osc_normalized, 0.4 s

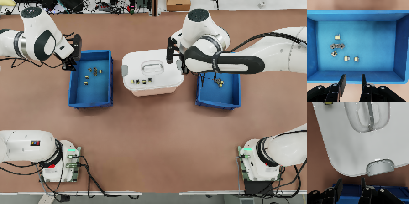R 391 -128 216, -1 -1 -100, 100 -10 -1, 39. L 418 439 212, -1 0 -100, -100 -6 1, 34. Camera -87 23 1040, 35 0 -94, 0 -100 -1

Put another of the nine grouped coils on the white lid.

[0.111, -0.629, -0.224, 0.006, -0.002, -0.180, 0.15, 0.000, 0.000, 0.000, 0.000, 0.000, 0.000, 0.25]
